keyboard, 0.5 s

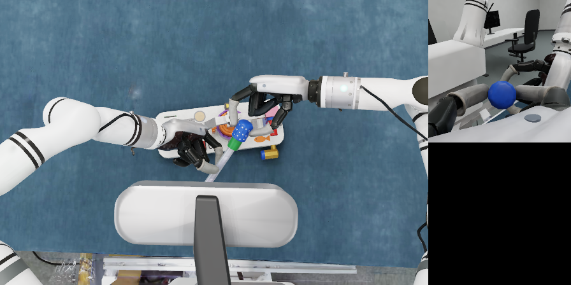R 57 810 151, -62 2 -78, -77 15 62, 28, tips -1 95 124, -16 120 151, -14 79 81, -30 80 71, -46 83 61. L 8 867 82, 80 -2 -60, 35 82 44, 13, tips -2 94 118, 21 109 144, 18 80 82, 34 81 71, 54 79 71. Camera 1120, 0 99 15, 100 0 0

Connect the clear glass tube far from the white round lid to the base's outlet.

R> f1 s1 e1 l1 x28 L> s1 x13
